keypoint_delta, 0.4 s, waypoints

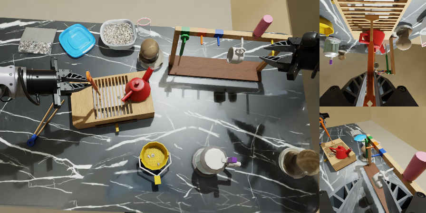R 314 562 336, -70 57 43, 52 0 85, 32. L -175 630 270, 89 43 17, -19 0 98, 10. Camera 854, 4 95 30, 100 -4 0

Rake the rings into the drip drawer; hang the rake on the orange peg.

R500500500498501497503501504 L535485525502500490498500510
